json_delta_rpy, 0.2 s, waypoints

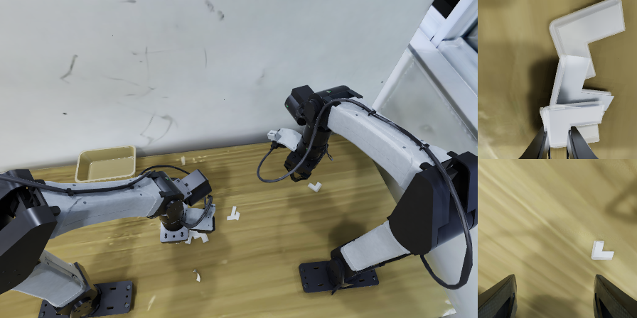R 249 -232 142, -3 -2 -100, 74 -67 -1, 56. L 149 103 17, -1 0 -100, -100 -2 1, 15. Camera -79 3 729, 54 -11 -84, -10 -99 6

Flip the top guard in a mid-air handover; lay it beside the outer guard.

{"right": {"position": {"x": -5.8, "y": 20.3, "z": 17.5}, "rotation": {"roll": 4.9, "pitch": -2.2, "yaw": 1.5}}, "left": {"position": {"x": 9.1, "y": -11.2, "z": 29.8}, "rotation": {"roll": 0.7, "pitch": 0.2, "yaw": -0.3}, "grip": 0.10}}
